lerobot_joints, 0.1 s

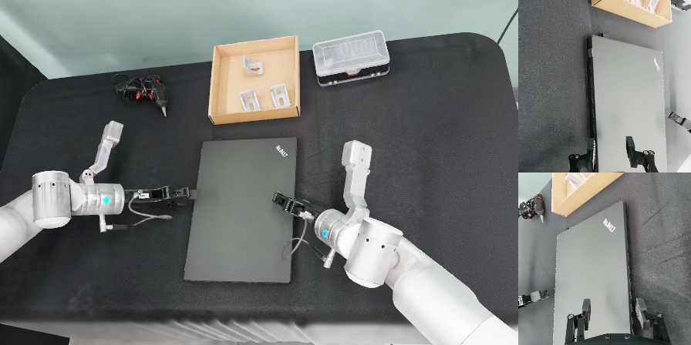R joints 28 48 -55 -99 110 14 -22, 472 -95 53, 58 55 -60, -4 -72 -69, 56. L joints -63 48 88 -77 -125 36 4, 493 128 52, 28 -65 -71, -3 -74 67, 40. Camera 136 -222 873, 43 21 -88, 4 -98 -21
{"right_j1.pos": 27.6, "right_j2.pos": 48.1, "right_j3.pos": -54.9, "right_j4.pos": -98.9, "right_j5.pos": 109.8, "right_j6.pos": 13.8, "right_j7.pos": -21.8, "right_grip.pos": 80, "left_j1.pos": -63.0, "left_j2.pos": 48.4, "left_j3.pos": 87.6, "left_j4.pos": -76.8, "left_j5.pos": -124.9, "left_j6.pos": 36.5, "left_j7.pos": 4.3, "left_grip.pos": 57}

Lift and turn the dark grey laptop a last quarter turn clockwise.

{"right_j1.pos": 33.3, "right_j2.pos": 47.3, "right_j3.pos": -54.9, "right_j4.pos": -92.6, "right_j5.pos": 115.2, "right_j6.pos": 26.0, "right_j7.pos": -22.1, "right_grip.pos": 60, "left_j1.pos": -58.4, "left_j2.pos": 52.4, "left_j3.pos": 87.0, "left_j4.pos": -85.6, "left_j5.pos": -123.7, "left_j6.pos": 22.9, "left_j7.pos": 6.4, "left_grip.pos": 78}
